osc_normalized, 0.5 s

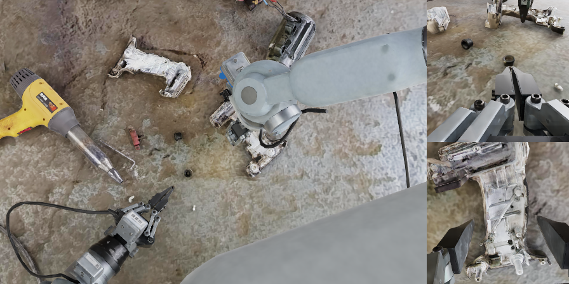R 322 -117 22, 1 0 -100, 20 -98 0, 66. L 265 72 30, 48 -82 -31, -86 -50 0, 3. Camera 106 40 1189, 19 -7 -98, -33 -94 0

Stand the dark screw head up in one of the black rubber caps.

[0.000, 0.000, 0.000, 0.000, 0.000, 0.000, -0.32, 0.112, -0.206, -0.011, -0.002, 0.000, 0.000, 1.00]
